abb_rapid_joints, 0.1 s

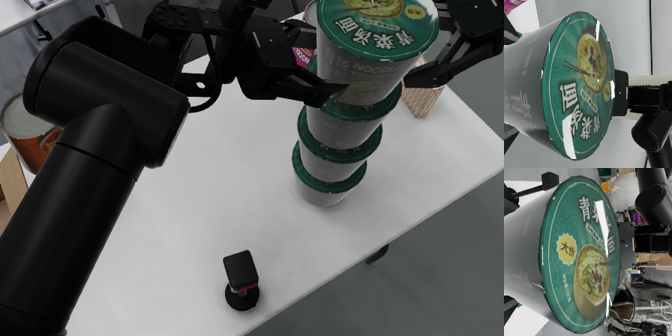R joints -76 -80 80 -100 -66 7 53, 486 -251 368, 28 87 -41, 95 -30 0, 79. L joints -75 13 -67 -69 45 23 -57, 508 -164 372, -18 -90 -40, -98 20 0, 78. Camera 234 87 781, 41 -21 -89, -46 -89 0
T_ROB_R: MoveAbsJ [-75.7,-79.7,79.9,-99.5,-66.2,7.5,53.4], vmax, fine, tool0;
T_ROB_R: g_MoveTo 78.6;
T_ROB_L: MoveAbsJ [-74.7,13.1,-66.7,-69.4,45.3,23.0,-56.6], vmax, fine, tool0;
T_ROB_L: g_MoveTo 78.1;

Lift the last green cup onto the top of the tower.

T_ROB_R: MoveAbsJ [-70.8,-76.9,75.5,-95.9,-64.8,5.5,56.3], vmax, fine, tool0;
T_ROB_R: g_MoveTo 74.1;
T_ROB_L: MoveAbsJ [-73.9,10.9,-67.1,-67.0,44.5,21.7,-56.1], vmax, fine, tool0;
T_ROB_L: g_MoveTo 73.7;
